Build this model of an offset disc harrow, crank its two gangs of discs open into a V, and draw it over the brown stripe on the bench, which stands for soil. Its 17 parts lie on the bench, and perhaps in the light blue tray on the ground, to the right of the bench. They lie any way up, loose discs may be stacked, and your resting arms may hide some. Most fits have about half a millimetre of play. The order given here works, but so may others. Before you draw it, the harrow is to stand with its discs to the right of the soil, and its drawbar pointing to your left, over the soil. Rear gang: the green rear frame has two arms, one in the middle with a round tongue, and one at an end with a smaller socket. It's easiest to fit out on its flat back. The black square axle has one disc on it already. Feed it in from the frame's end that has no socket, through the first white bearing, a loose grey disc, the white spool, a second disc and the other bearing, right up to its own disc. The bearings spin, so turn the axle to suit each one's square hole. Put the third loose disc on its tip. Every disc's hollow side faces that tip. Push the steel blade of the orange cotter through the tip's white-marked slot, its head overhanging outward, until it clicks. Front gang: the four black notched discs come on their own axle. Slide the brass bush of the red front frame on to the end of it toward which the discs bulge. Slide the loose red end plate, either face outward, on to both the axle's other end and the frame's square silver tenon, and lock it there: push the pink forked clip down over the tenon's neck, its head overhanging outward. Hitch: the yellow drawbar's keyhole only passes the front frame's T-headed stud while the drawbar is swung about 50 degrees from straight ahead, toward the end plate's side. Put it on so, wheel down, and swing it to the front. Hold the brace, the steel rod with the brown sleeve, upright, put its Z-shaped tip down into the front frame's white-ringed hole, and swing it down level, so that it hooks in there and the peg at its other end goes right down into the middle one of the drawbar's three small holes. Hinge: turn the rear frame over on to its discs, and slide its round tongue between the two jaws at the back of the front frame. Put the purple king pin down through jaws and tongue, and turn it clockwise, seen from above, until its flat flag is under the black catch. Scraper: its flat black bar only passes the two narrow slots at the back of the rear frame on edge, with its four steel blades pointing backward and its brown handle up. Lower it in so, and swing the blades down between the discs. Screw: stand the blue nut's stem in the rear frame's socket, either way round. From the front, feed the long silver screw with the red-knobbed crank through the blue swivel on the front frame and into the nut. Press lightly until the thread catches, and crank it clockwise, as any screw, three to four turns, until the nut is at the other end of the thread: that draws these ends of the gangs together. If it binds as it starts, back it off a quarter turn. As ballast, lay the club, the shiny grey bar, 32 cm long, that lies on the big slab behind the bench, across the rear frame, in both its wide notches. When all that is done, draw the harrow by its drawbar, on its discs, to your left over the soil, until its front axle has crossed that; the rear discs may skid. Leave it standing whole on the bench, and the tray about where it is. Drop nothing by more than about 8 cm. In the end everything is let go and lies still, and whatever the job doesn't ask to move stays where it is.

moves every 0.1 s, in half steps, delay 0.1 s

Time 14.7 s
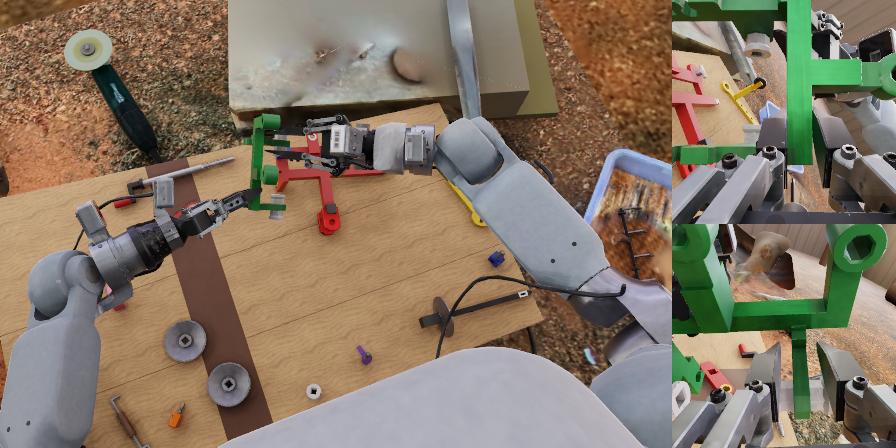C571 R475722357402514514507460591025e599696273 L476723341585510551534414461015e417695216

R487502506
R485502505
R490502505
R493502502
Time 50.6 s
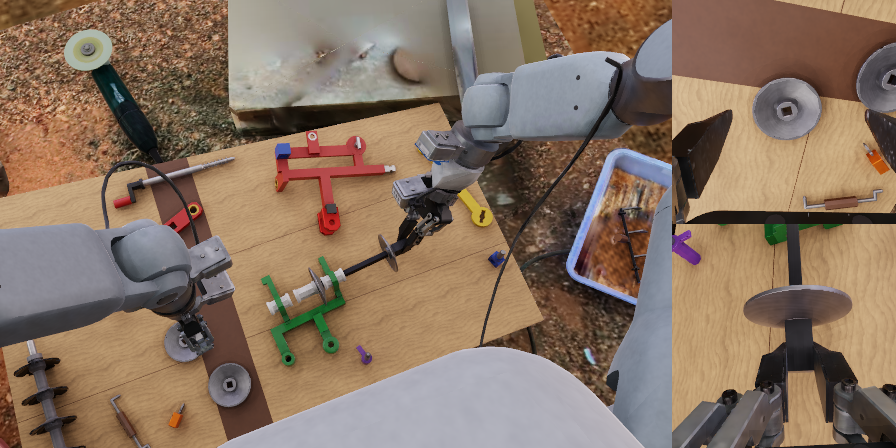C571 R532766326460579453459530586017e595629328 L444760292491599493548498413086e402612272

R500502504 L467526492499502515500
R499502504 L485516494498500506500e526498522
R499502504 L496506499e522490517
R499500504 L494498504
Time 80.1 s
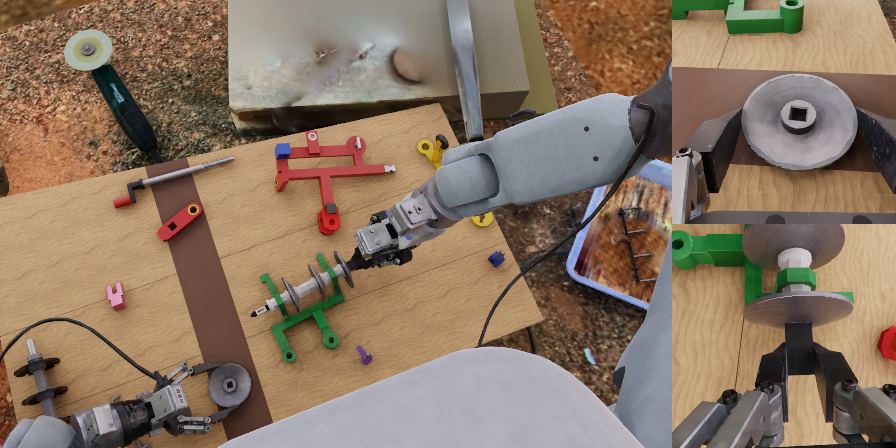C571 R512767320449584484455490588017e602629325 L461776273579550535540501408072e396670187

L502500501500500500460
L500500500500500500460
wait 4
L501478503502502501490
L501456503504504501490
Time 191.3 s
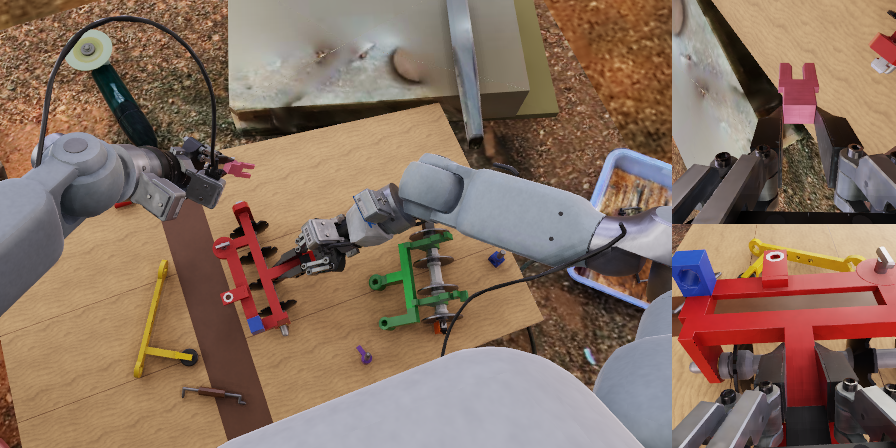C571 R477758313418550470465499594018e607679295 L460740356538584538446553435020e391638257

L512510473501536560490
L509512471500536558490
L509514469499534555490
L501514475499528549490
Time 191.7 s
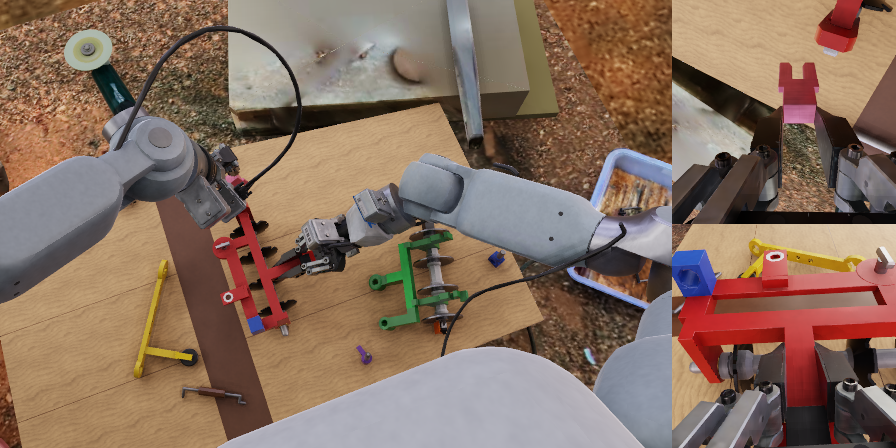C571 R477758313418550470465499594018e607679295 L460742352508594532415524453020e399633268

L505512476499524542490
L498510482501518532490e531500531
L502510484499516525490e524506522
L499510487498508512490
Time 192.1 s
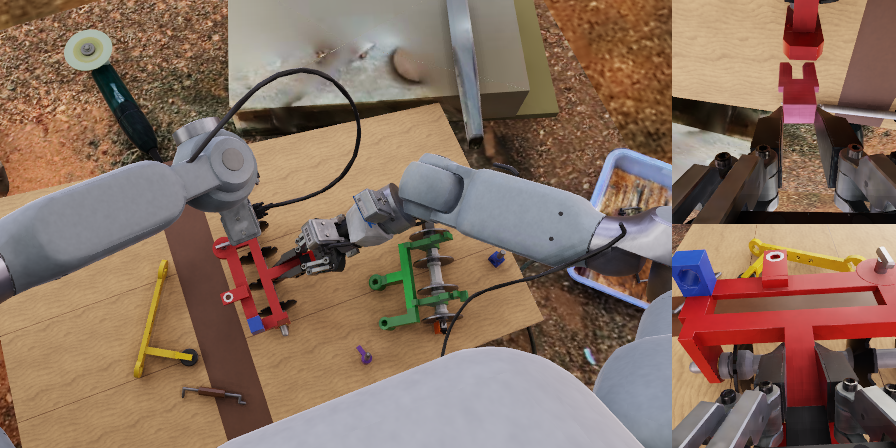C571 R477758313418550470465499594018e607679295 L460743349489594533406502465020e405630275

L504506491
L496504494
L498504495
L498504495
L497504497
L497504497
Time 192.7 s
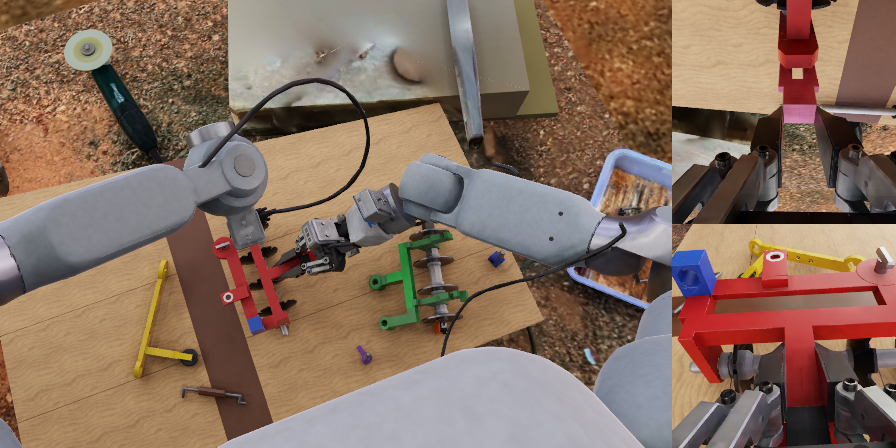C571 R477758313418550470465499594018e607679295 L461744348489594532406501466020e406631276

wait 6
L501504503
L502508505
L504508501
L504504495
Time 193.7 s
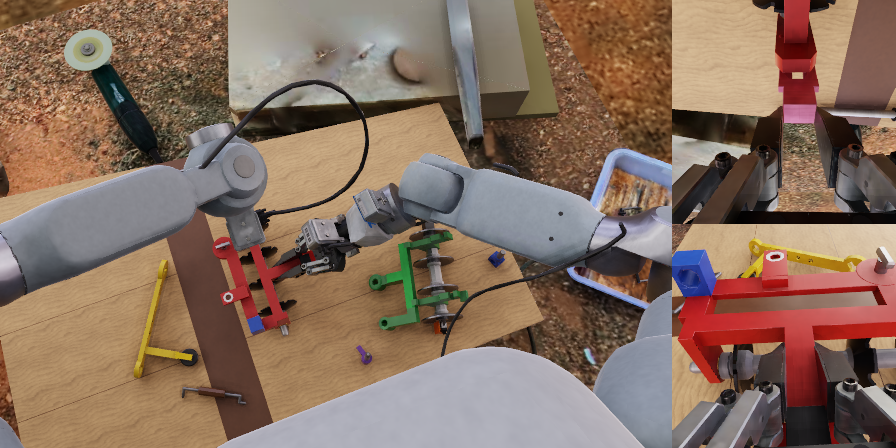C571 R477758313418550470465499594018e607679295 L461745348489594532406500466020e407632276

L504504495
L503508497
L500510500
L502510501
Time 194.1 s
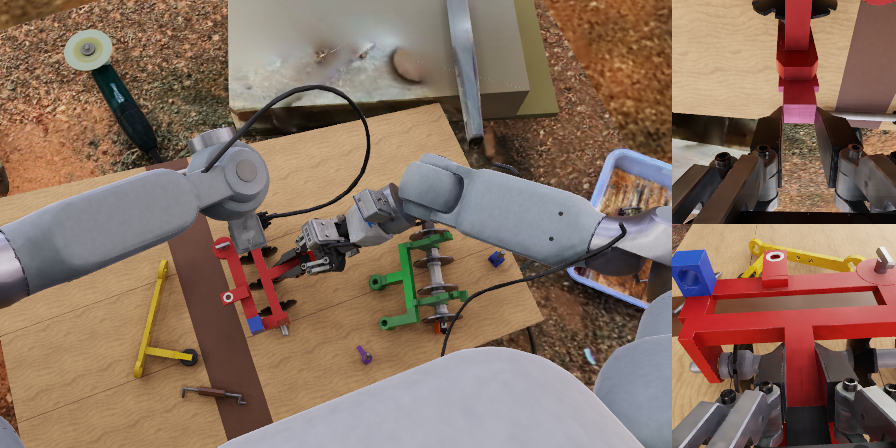C571 R477758313419550470465499594018e607679295 L461746347489594532406500466020e407632276

L502510501
L502510501
L500506500
hold
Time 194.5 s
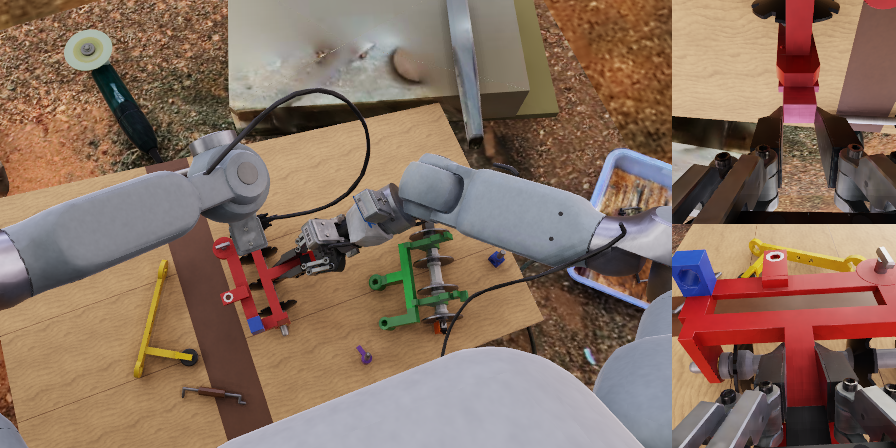C571 R477758313419550470465499594018e607679295 L461748347489594532406501466020e407633277

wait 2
L500508500
L499512502
L499514502
L499514502
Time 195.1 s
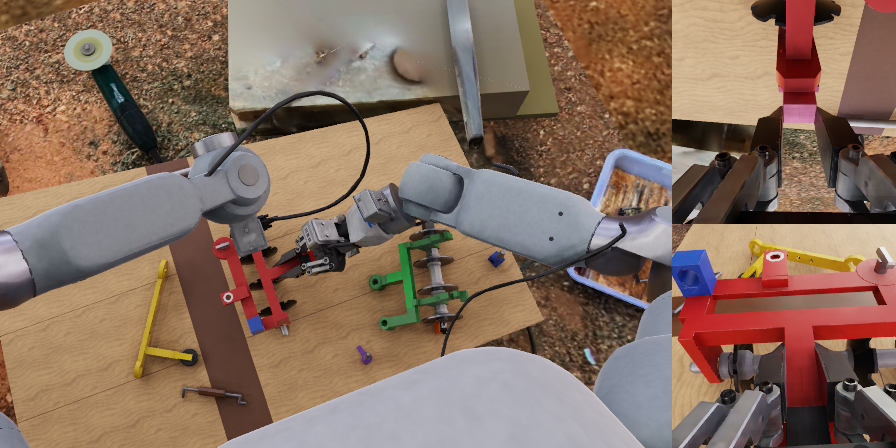C571 R477758313419550470465499594018e607679295 L461750347489594532406501466020e408634277

L499514502
L499514502
L499508502
L500506500
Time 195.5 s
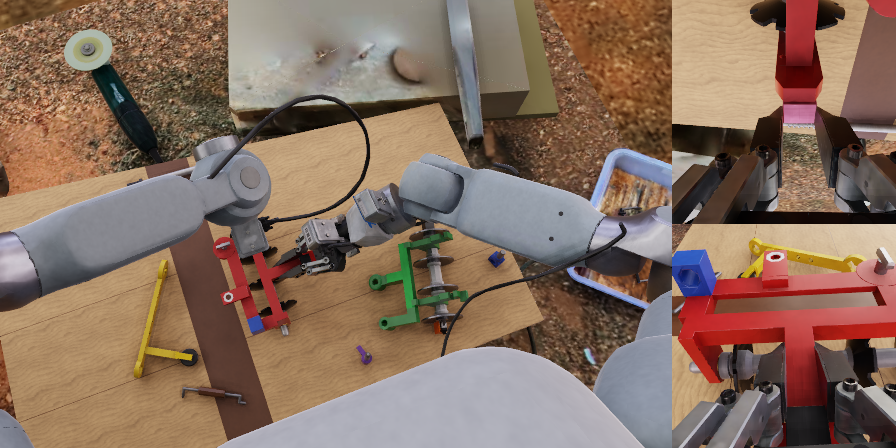C571 R477759313419550470465499594018e607679295 L461752348489594532406501467020e408635277

L500504500
L498504499
L499504497
L499504497
L499504497
L499504497
L499504497
L499504497
L499504497
L499504497
L499504497
L499504497500500500514
L499504497500500500511
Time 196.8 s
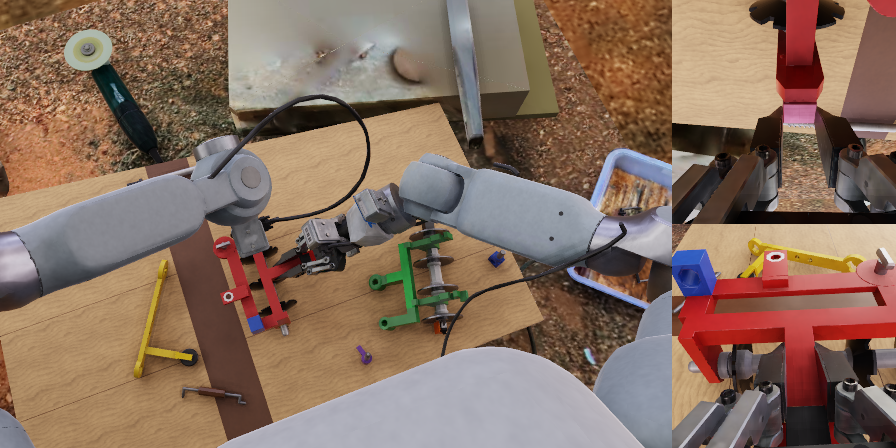C571 R477758313418550470465499594018e607679295 L461752348489594533406501467020e408635277

L499504497500500500509
hold
hold
hold
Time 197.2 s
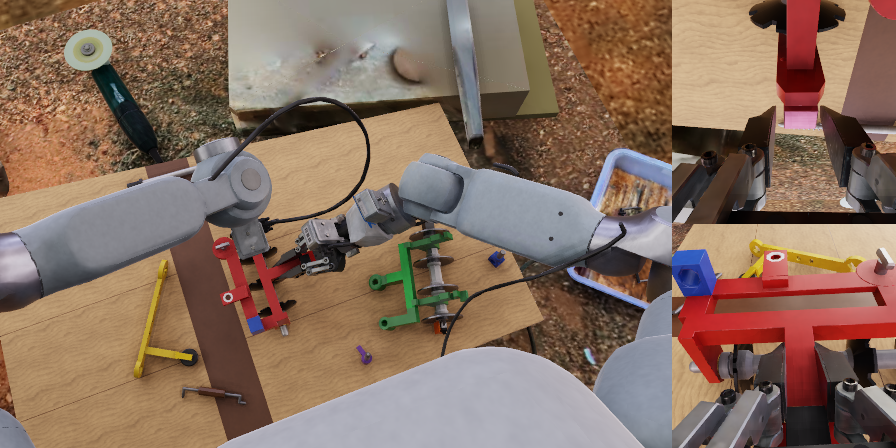C571 R477758313418550470465499594018e607679295 L461752348489594533406501467029e408635277

hold
L502484494
L506466489
L504450482501504498500
L503446480503510499500
L484460458503536499500
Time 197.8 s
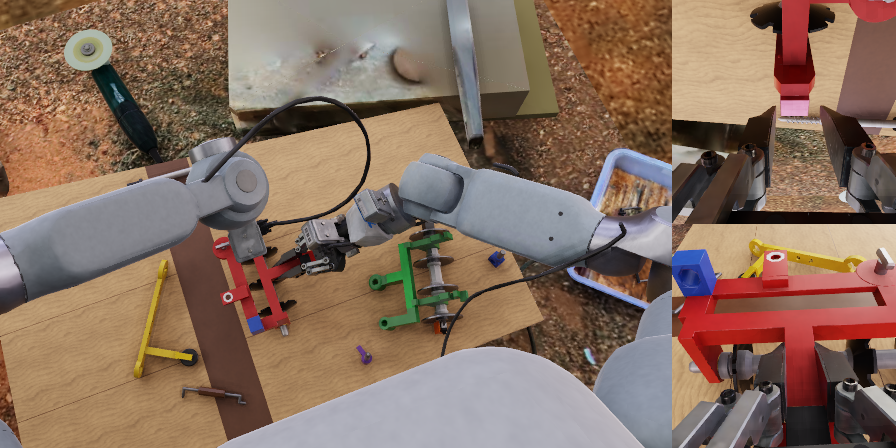C571 R477758313418550470465499594018e607679295 L461745344490594533405501469029e403630272

L470472442503560499500
L450498422500568500500
L457512420500572500500e430476401
L452522416500570500507e439482400
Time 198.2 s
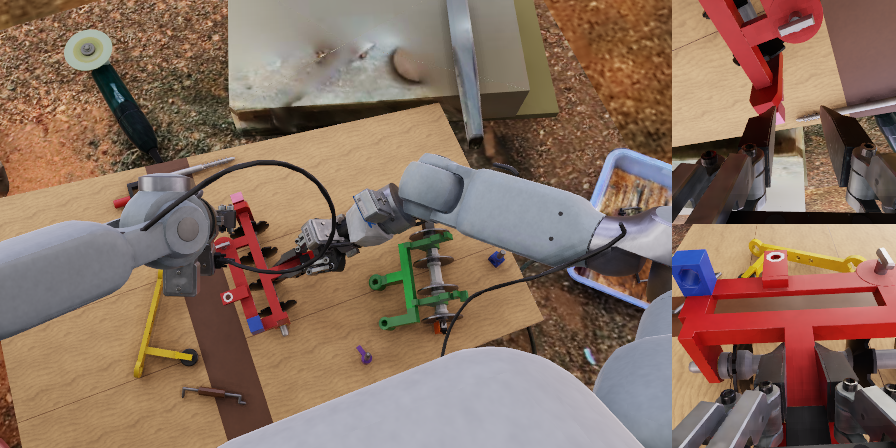C571 R477758313418550470465499594018e607679295 L453743332508593536402502518029e391623258

L454522419501570498507
L449520419500570500511
L446520422502570501507
L444520428503568499511
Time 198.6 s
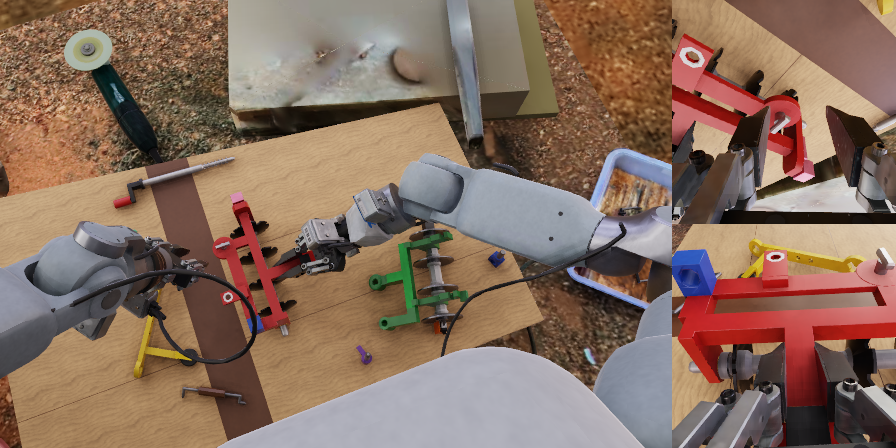C571 R477758313418550470465499594018e607679295 L446747316528592528425502567040e382618242

L439520428502568501508
L436520431504568501511
L438520432504568501507
L439526435502566501507
